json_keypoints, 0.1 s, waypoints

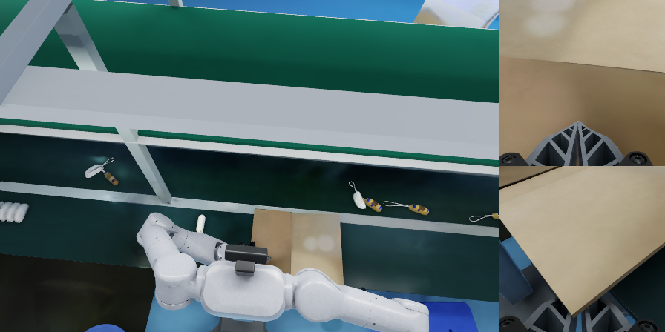R 73 -414 25, 46 63 -62, 77 -64 -8, 0. L 191 -103 20, 14 -86 -49, -99 -16 0, 0. Camera -104 -5 1395, 50 2 -87, 9 -100 2
{"right": {"points": [17.6, -490.3, 99.5, 65.7, -407.9, 26.0, 81.1, -420.7, 24.5]}, "left": {"points": [174.3, 0.6, 78.8, 181.3, -104.4, 20.2, 201.0, -101.2, 20.2]}}

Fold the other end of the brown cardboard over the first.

{"right": {"points": [15.8, -480.5, 115.3, 63.9, -399.3, 40.5, 78.9, -412.4, 38.6]}, "left": {"points": [171.4, 6.1, 72.8, 180.0, -97.2, 11.5, 199.7, -93.6, 11.5]}}
